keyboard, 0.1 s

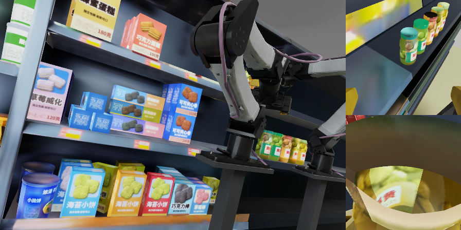R 295 -217 923, -94 33 -3, -4 -2 100, 63. L 331 -108 779, 40 37 84, 91 -2 -42, 93. Camera 91, 0 -1 100, 97 -23 0

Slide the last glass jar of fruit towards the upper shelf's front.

R> f2 x18 L> a2 r13 s5 e3
